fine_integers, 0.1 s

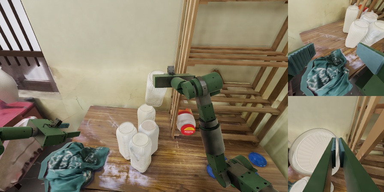R 737 -107 516, 95 7 -30, 7 -100 0, 6. L 589 351 308, 64 -45 -62, -58 -82 1, 86. Base. Camera 133 1 806, 83 0 -56, 0 -100 -1
73667,-10675,51576,-24944,-811,-18352,610,58917,35064,30832,24883,-7853,12016,8600,0,0,0

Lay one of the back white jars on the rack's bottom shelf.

71839,-11234,51684,-24849,-1230,-18426,0,58917,35064,30830,24880,-7853,11992,8600,23,-4,0
